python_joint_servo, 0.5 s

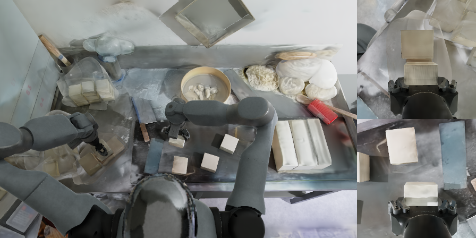R joints -147 -76 85 90 7 6 -59, 446 -31 65, 0 0 -100, 26 96 0, 81. L joints 109 45 -31 -110 88 -35 -14, 377 358 93, 0 0 -100, 74 68 0, 80. Camera -30 -33 1236, 45 0 -89, -1 -100 0
right.servo_j([-2.562, -1.333, 1.491, 1.562, 0.121, 0.101, -1.024])
right.gripper.move(0.081)
left.servo_j([1.898, 0.788, -0.535, -1.922, 1.531, -0.607, -0.250])
left.gripper.move(0.080)

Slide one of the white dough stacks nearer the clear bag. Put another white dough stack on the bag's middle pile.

right.servo_j([-2.620, -1.322, 1.517, 1.543, 0.070, 0.098, -1.033])
right.gripper.move(0.102)
left.servo_j([1.932, 0.845, -0.471, -1.920, 1.498, -0.504, -0.232])
left.gripper.move(0.102)
